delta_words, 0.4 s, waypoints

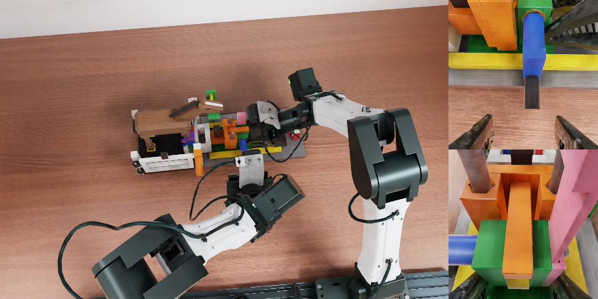R 70 873 349, -85 52 -10, -12 0 99, 42. L 60 852 238, -9 71 70, 99 1 12, 41. Camera 910, 1 94 33, 100 -1 0

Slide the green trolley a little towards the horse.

R right 8 down 3 away 1 tipright 1 close 6 L right 0 cw 1 close 1
